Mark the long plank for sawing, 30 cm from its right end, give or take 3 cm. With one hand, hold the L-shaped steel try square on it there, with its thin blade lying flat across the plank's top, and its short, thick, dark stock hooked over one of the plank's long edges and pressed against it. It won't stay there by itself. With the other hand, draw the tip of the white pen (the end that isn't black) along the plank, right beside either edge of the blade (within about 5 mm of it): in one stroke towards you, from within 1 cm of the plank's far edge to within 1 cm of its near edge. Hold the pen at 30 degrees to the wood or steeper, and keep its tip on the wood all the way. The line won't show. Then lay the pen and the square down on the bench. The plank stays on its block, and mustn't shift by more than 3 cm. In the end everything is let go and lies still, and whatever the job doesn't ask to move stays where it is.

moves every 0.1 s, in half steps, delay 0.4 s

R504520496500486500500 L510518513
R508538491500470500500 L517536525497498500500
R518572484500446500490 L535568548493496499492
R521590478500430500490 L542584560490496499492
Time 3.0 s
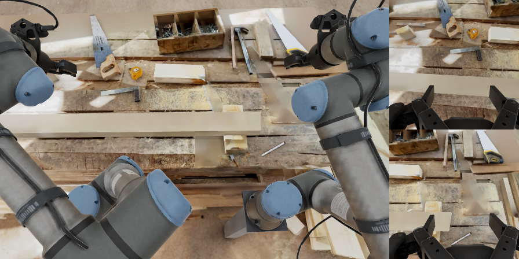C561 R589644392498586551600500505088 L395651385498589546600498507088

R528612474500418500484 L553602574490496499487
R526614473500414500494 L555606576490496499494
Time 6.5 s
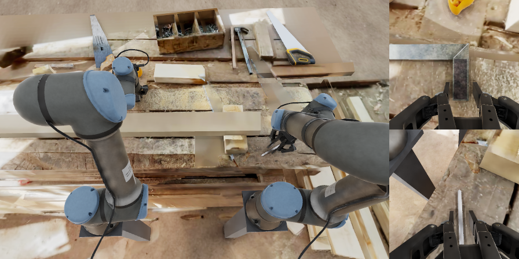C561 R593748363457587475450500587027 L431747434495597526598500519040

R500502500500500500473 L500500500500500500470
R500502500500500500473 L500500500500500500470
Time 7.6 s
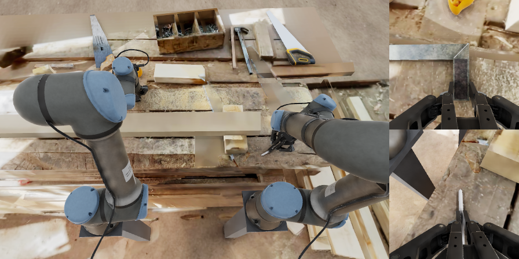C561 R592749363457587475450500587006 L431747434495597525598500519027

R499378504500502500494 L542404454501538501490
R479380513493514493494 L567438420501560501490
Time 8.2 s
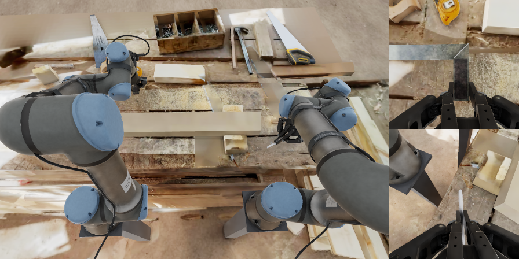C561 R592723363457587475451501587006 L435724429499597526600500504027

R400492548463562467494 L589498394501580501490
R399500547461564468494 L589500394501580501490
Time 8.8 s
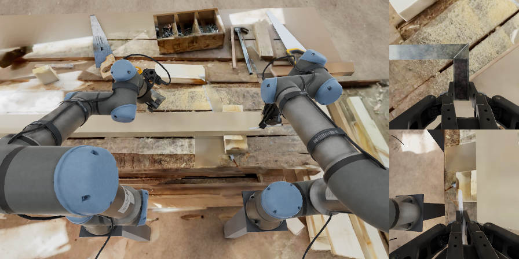C561 R570709373465588467501535594006 L459722400515597521577502436027

R399498547461564468494 L582500401500572500490
R399498547460564467494 L564500423501556501490
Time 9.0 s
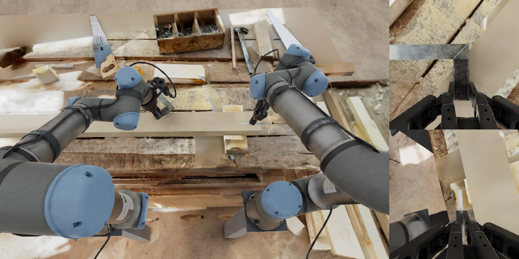C561 R561709377467587463524545586006 L467722390520597517559502419027

R396498547460562467494 L549500441501544501490
R400498545461560468494 L522500471500522500490
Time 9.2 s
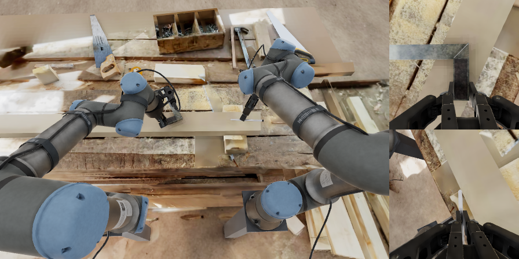C561 R552709381468586459545551573006 L475721381523597512537502407027

R404498544464558471494 L510500487500510500490
R427500535473546476494
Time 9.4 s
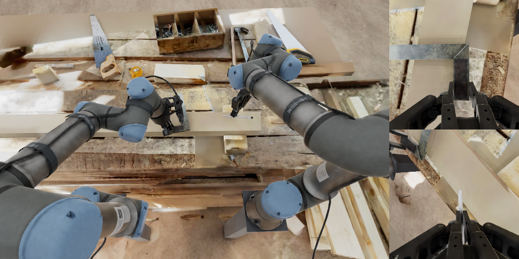C561 R543709385468584455564554555006 L482721372525597506516502401027

R444500526480534480494
R472500515491518492494
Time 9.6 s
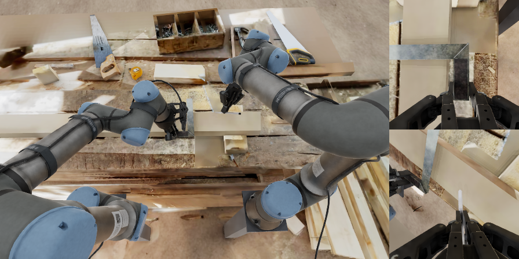C561 R533709390468581451578552534006 L486722367525597504504503400027

R485498507497508497494
hold
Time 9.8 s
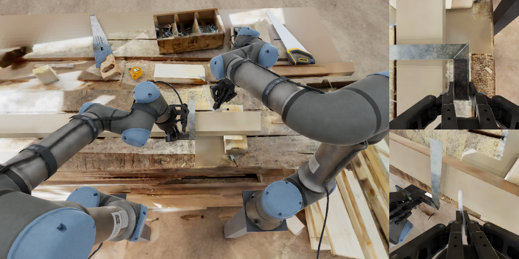C561 R525709393466578448587547514006 L487722366525597503502503400027

hold
hold
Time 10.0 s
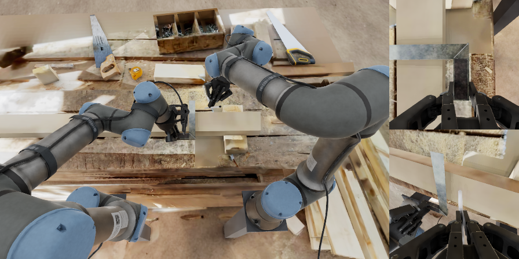C561 R521709395465577447590543503006 L487722366525597503502503400027

R492506500 L499508510499500499490
R484514499 L499518521497500497490
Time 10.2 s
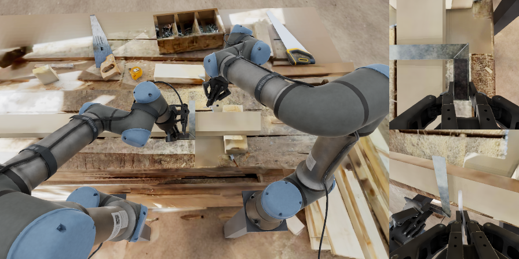C561 R519709396465577447591542501006 L487722366525597503502503400027

R473522499 L499524527494502497490
R469526498 L500524525
R469526498 L499516518
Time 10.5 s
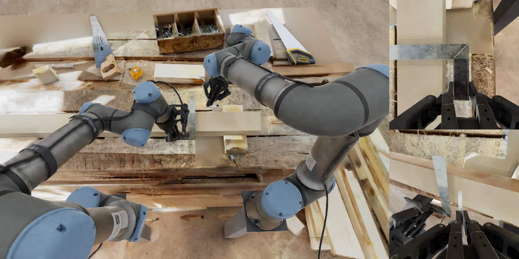C561 R519709396465577447591542501006 L487722366525597503502503400027

R473524496 L499512513
R484516499 L500508508
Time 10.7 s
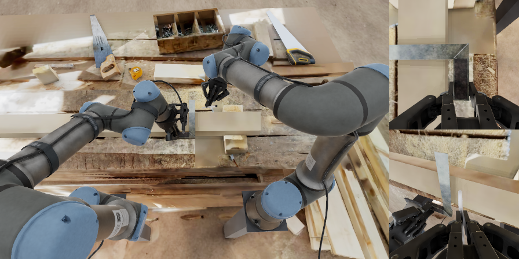C561 R518710396465577447591542501006 L487723369526596502502502400027

R493508499 L500508508
L500506506
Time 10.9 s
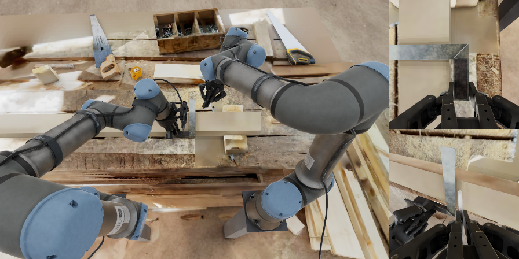C561 R515713396465577447591542501006 L487725371527596501501501400027

hold
hold
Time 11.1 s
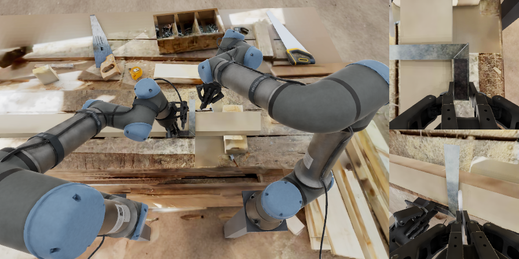C561 R512714395465577447591542501006 L487726372527596501501501400027

hold
hold
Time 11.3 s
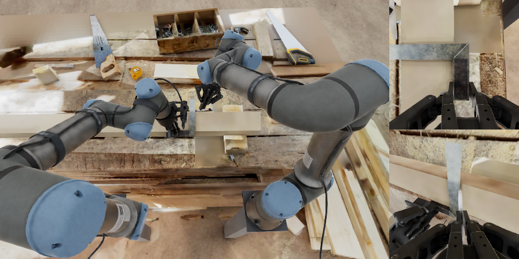C561 R512715395465577447591542501006 L487727372527596501501500400027

R500510503
R500520506
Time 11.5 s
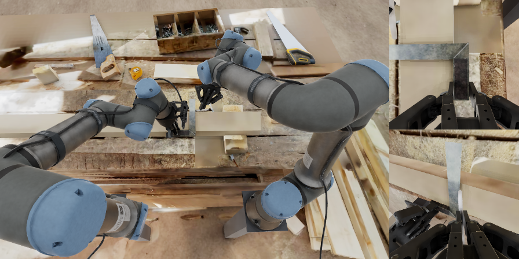C561 R512715395465577447591542501006 L487727372527596500501500400027

R499522501
R499518499
R499510496
R499506496
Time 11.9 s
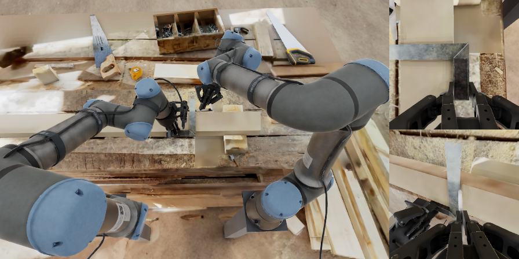C561 R512716396465577447591542501006 L487727372527596500501500400027

R500504497
hold
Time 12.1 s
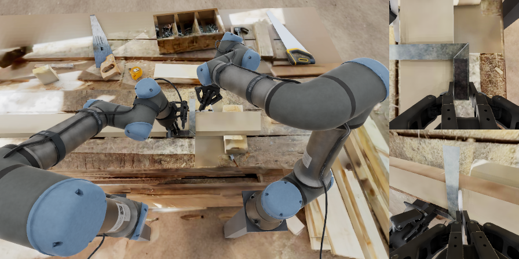C561 R512718396465577447591542501006 L487727372527596500501500400027

hold
hold
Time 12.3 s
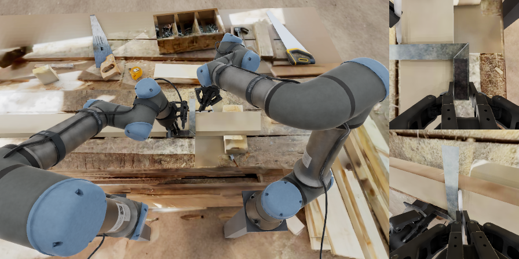C561 R512719395464577447591542501006 L487727372527596500501500400027

L499500501501500501490
L499502501503500506490
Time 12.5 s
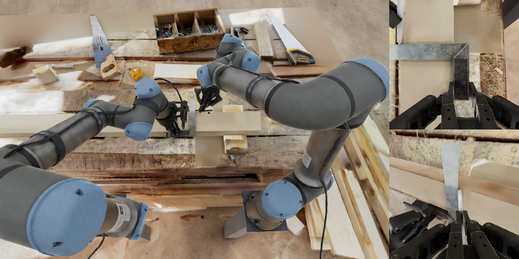C561 R512719395464577447591542501006 L487727372527596500501500400027

L499502501506500508490
L499502501506500508490
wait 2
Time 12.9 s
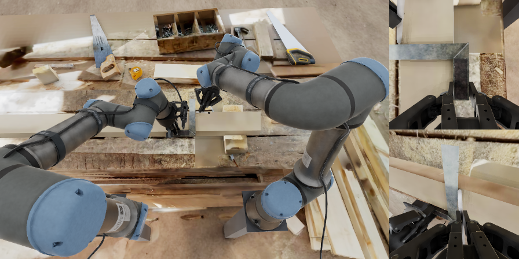C561 R512719395464577447591542501006 L487727372526596501501501400027

hold
hold
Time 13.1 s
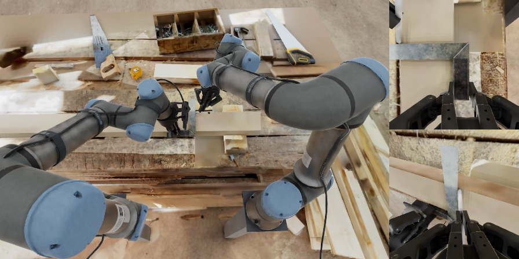C561 R512719395464577447591542501006 L487727372524597502501502400027

R501496501 L500502500
R501494504 L500502497
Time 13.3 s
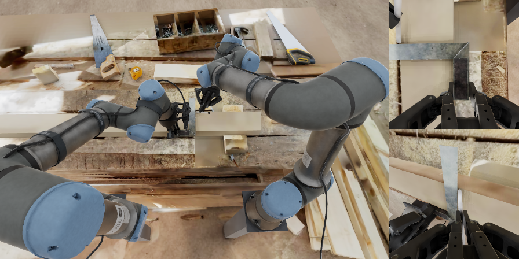C561 R512719395465577447591542501006 L487727372523597503501503400027

R503490506
R502488510 L500502497500500503490
R503490508 L500504497
R500492508 L500504497499500504490
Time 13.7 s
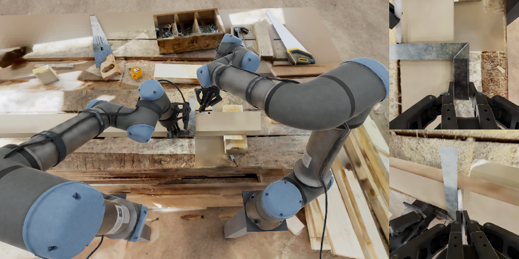C561 R512719395465577447591542501006 L487727372522597503501503400027

R500496506 L500504500
R499496504 L499502501
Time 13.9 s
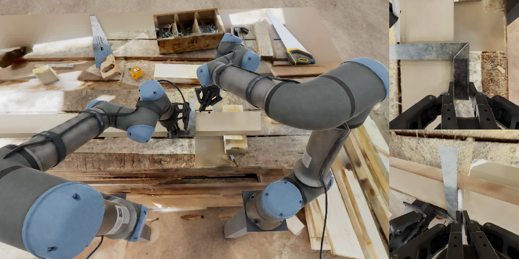C561 R512718395465577447591542501006 L487727372522597504501504400027

R500498503 L500502503
R500496503 L499502504
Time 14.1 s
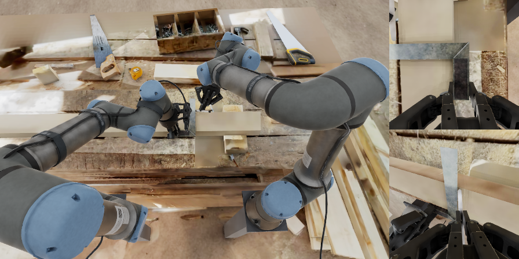C561 R512718396465577447591542501006 L487727372521598504501504400027

hold
hold
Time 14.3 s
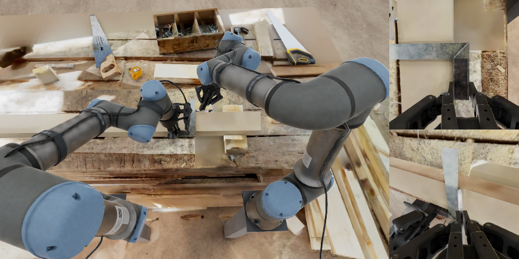C561 R512717396465577447591542501006 L487727372521598503501503400027

hold
hold
R497504494
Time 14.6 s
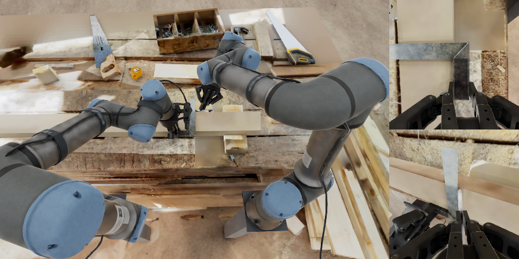C561 R512717396465577447591542501006 L487727372521598503501503400027

R496508490
R496510487
R496510487
R497508492
R498506493
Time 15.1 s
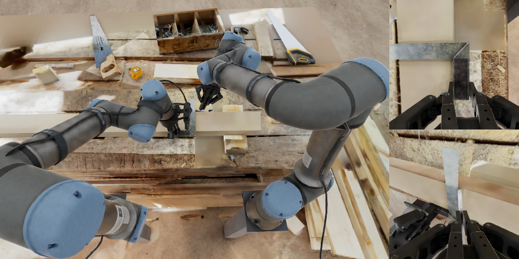C561 R512717396465577447591542501006 L487727372521598503501503400027

R499502496
R499502496
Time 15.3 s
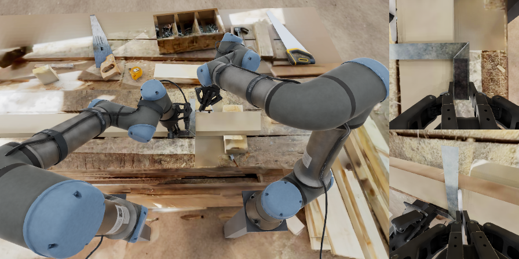C561 R512718395464577447591542501006 L487727372521598503501503400027

R499502496
hold
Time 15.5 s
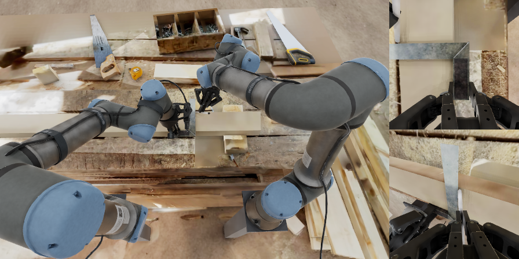C561 R511719395464577447591542501006 L487727372521598503501503400027

hold
hold
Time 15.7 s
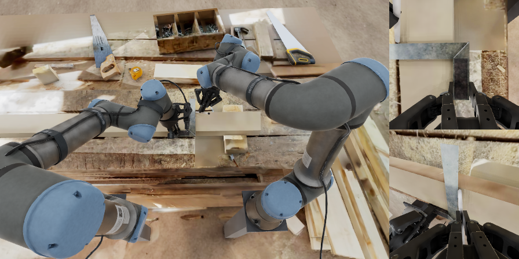C561 R511719395464577447591542501006 L487727372521598503501503400027

hold
R501500499499498501494
R500500497
R500500494
R499500496499500499494
R500500489
R501500487
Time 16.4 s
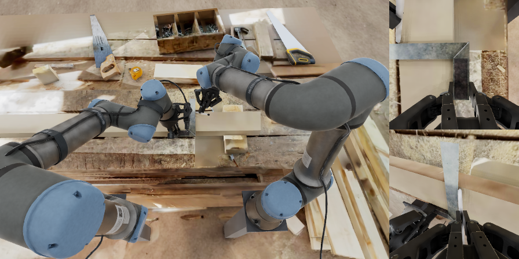C561 R511719394465577446591542501006 L487727372521598503501503400027

R500500486497498500494
R498500484
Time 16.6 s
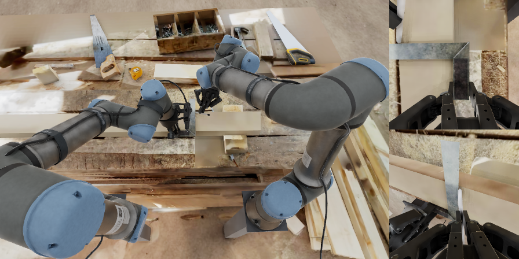C561 R511719394465577446590543501006 L487727372521598503501503400027

R498500482
R500502480
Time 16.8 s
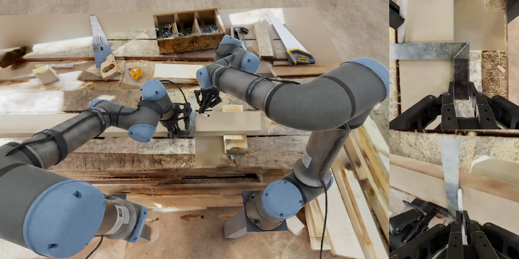C561 R511719393465576446591542501006 L487727372521598503501503400027

R501500482
R500500480
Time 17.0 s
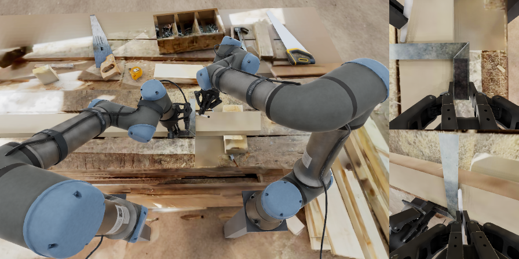C561 R511719391465576445591542501006 L487727372521598503501503400027

R500498480499498501494
R500500480
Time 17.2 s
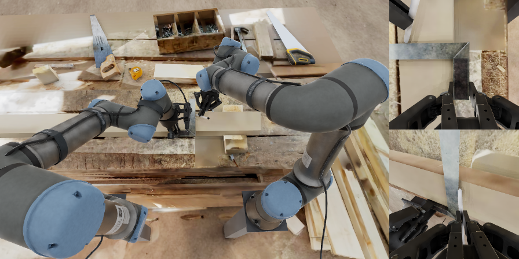C561 R511720390465576445591542501006 L487727372521598503501503400027

R500500480
R500500480497500500494
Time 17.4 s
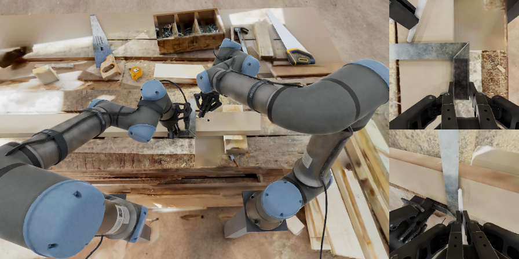C561 R511720388466576445591542501006 L487727372521598503501503400027

R500498480
R501498482
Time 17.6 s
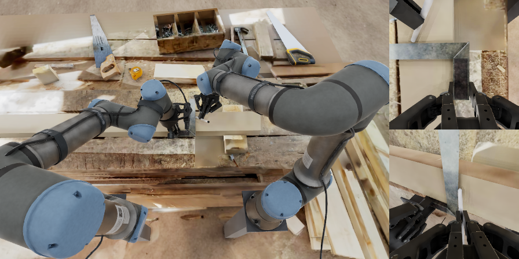C561 R511720386466576444591542501006 L487727372521598503501503400027

R500500480
R500500480
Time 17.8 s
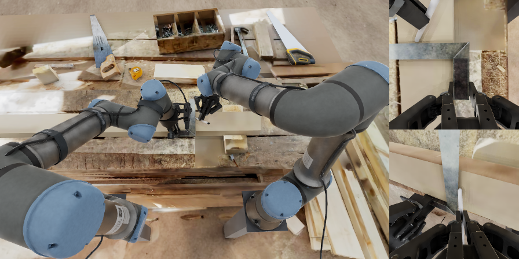C561 R511720385466575444591542501006 L487727372521598503501503400027

R500500480499498501494
R501500482
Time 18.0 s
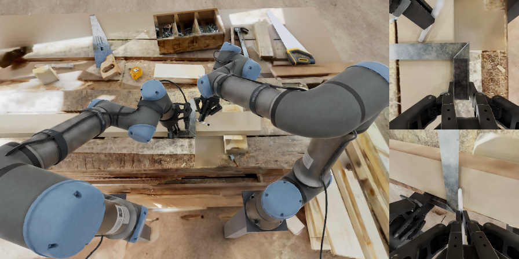C561 R511720383466575443591542501006 L487727372521598503501503400027

R498500482
R500500480497498500494
